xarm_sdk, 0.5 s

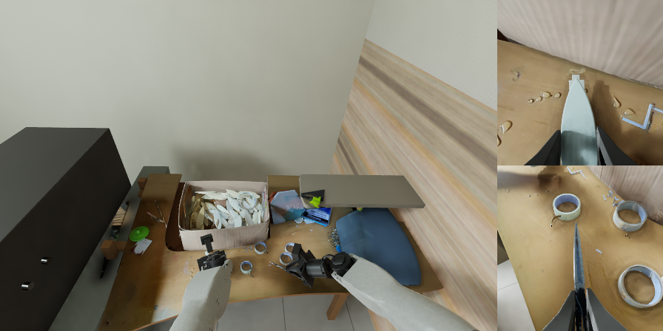R 630 -94 76, 32 71 -62, 91 -41 1, 9. L 688 202 28, 57 25 -78, 39 -92 -1, 29. Base. Camera 155 59 916, 79 -1 -61, 0 -100 1
right.set_servo_cartesian([630.2, -94.3, 76.2, 179.2, -51.3, 66.7])
right.set_gripper_position(89)
left.set_servo_cartesian([688.3, 202.4, 28.2, -179.3, -38.4, 22.5])
left.set_gripper_position(275)
base.move(0.0, 0.0, 0.0)

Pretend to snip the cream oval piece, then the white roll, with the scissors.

right.set_servo_cartesian([630.1, -92.2, 76.6, 179.2, -51.4, 66.7])
right.set_gripper_position(0)
left.set_servo_cartesian([691.1, 203.5, 15.5, -179.3, -37.7, 23.7])
left.set_gripper_position(440)
